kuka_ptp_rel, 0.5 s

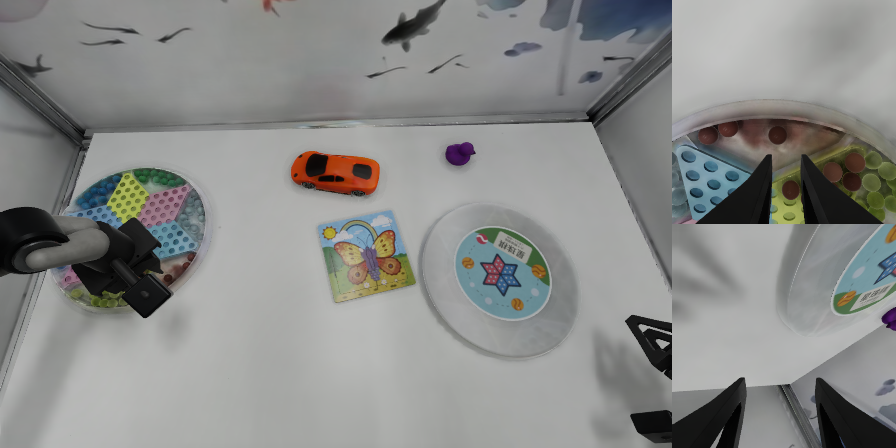R joints -38 91 -72 -95 -61 0 10, 377 -460 86, 69 7 -72, 39 80 46, 44. L joints -46 44 -48 -67 -32 -35 -69, 478 290 46, -6 -6 -100, -73 68 0, 18. Camera 350 -4 551, 39 -2 -92, -1 -100 1

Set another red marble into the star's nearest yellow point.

R: GRIP(45.2)
L: PTP_REL {A1 0.75, A2 -4.85, A3 4.79, A4 8.13, A5 -0.87, A6 -6.22, A7 -2.59}
L: GRIP(17.0)
